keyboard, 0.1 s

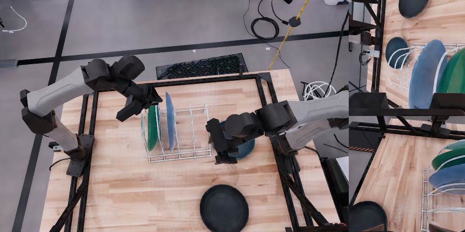R 77 770 227, -72 67 -17, -22 1 98, 74. L -119 726 416, 61 76 -23, -79 60 -14, 19. Camera 1028, -7 90 43, 100 8 0

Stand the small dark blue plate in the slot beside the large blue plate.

L> a4 r2 w1 q1
